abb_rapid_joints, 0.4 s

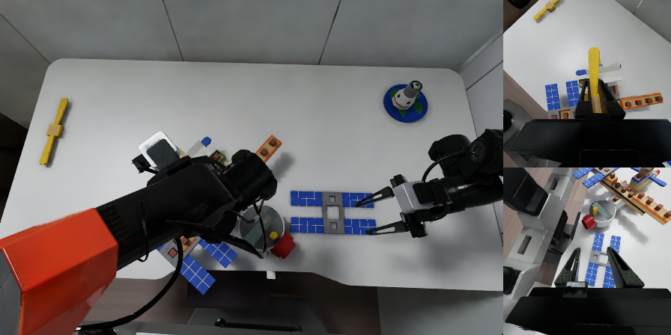R joints -3 121 -79 67 53 -118, 276 -185 154, -24 77 -59, 96 28 -3, 45. L joints -47 116 -88 58 49 -91, 326 169 187, 52 50 -70, 70 -71 1, 14. Camera 178 23 690, 32 2 -95, 8 -100 0
T_ROB_R: MoveAbsJ [-3.0,120.5,-78.7,66.7,53.4,-117.6], vmax, fine, tool0;
T_ROB_R: g_MoveTo 44.6;
T_ROB_L: MoveAbsJ [-47.1,116.1,-88.2,58.5,48.6,-90.8], vmax, fine, tool0;
T_ROB_L: g_MoveTo 13.6;

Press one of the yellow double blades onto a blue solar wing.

T_ROB_R: g_MoveTo 44.4;
T_ROB_L: MoveAbsJ [-56.8,115.7,-69.6,61.6,45.8,-118.1], vmax, fine, tool0;
T_ROB_L: g_MoveTo 0.0;
